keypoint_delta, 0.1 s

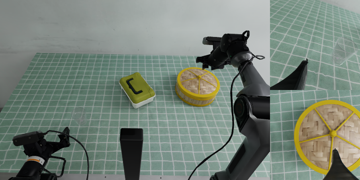R 335 525 592, 4 89 45, 100 0 -9, 34. L -306 609 304, -2 39 92, 97 -22 11, 100. Camera 739, 0 76 65, 100 -1 0

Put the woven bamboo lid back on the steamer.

R498483474496500500504500500 L500500500
